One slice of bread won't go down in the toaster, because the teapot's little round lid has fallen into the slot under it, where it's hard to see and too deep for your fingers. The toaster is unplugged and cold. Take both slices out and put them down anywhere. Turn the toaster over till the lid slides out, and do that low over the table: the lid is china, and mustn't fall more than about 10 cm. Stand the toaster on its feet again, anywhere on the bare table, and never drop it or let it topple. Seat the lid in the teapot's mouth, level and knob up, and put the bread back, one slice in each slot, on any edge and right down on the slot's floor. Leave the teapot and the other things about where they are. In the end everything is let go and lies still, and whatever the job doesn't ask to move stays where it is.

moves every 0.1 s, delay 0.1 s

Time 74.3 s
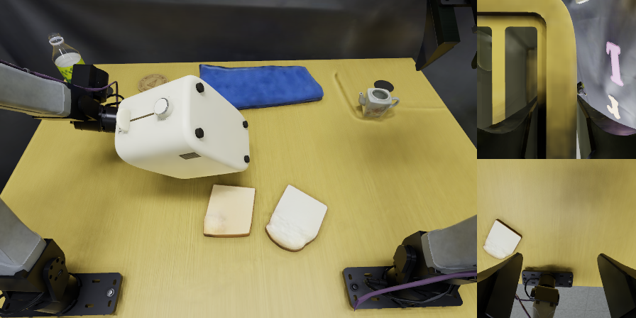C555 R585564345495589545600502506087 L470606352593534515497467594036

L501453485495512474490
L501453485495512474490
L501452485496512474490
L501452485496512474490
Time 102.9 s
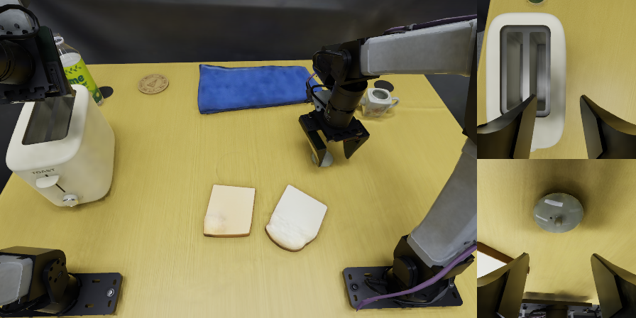C555 R558630344500600505596498527072 L419579345482566573598502522049

R495485512528500510500
R495487511521500508500
R495488512515500507500
R495490510509500505500
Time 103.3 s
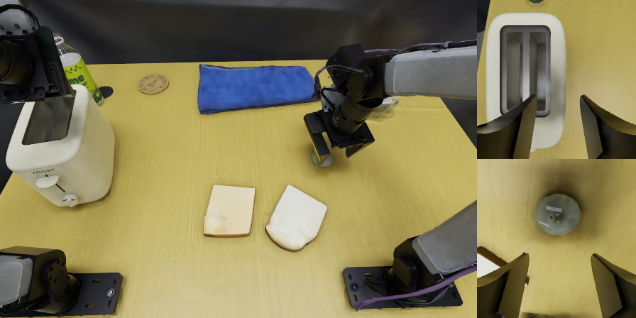C555 R558628345495596526596498527072 L419579345482566573598502522049

R497492504506500504500
R498492501504500504500
R498492499503500503500
R498492499503500503500
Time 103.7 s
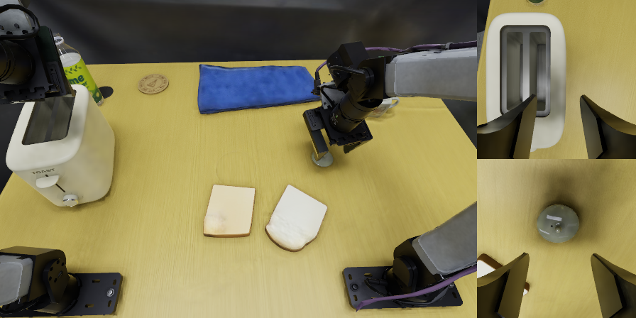C555 R557628348494595529596498527072 L419579345482566573598502522049

R498492499503500503500
R498492499503500504500
R498492499503500504500
R498492499503500503500
R499492499503500503500
R499492499503500503500
R498492499503500503500
R498492499503500503500
R498492499503500504500
R498492499503500504500
R498492499503500503500
R499492499503500503500
R499492498503500503500
R498492498503500503500
R498492498503500503500
R498492498503500504500
R498492498503500504500
R498492498503500503500
R494504502503500505500
R490516505503499508500
R490522507503499508500
R490524507502499508500
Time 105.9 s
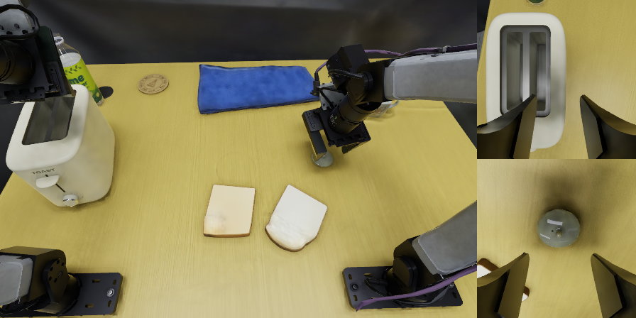C555 R557631348492595531596499527072 L419579345482566573598502522049

R492518507502500507500
R493512506503500506500
R494510504503500505500
R495511501502500505500
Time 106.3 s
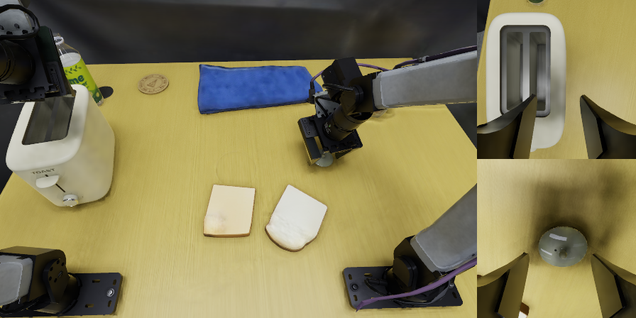C555 R555637350490594531596501527072 L419579345482566573598502522049

R496508500501500504500
R496504499501500504500
R496503499500500504500
R496503499501500504500
R496503499501500504494
R496503499501500504494
